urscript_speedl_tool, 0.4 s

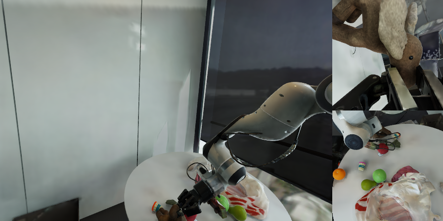R 71 480 471, -83 48 -30, 19 -26 -95, 30. Camera 639, 1 14 99, 100 -7 0

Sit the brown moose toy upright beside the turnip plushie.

speedl(in_tool([0.007, -0.002, 0.003, 0.00, 0.00, 0.00]), a=5)
rq_move(255)
